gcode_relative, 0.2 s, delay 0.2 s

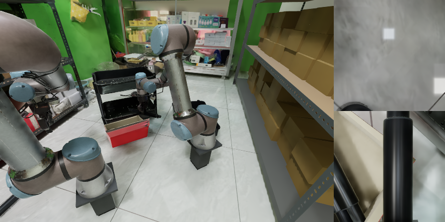R 499 -97 186, 0 0 -100, 65 -76 0, 28. L 360 476 321, 0 -1 -100, -100 0 0, 87. Camera -499 191 835, 76 -38 -53, -44 -90 0

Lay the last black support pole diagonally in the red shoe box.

T1 G91 G1 X-9.6 Y48.3 Z-3.0 A-0.4 B0.2 C7.0 S0.4
T2 G91 G1 X0.0 Y0.0 Z0.0 A0.0 B0.0 C0.0 S87.5
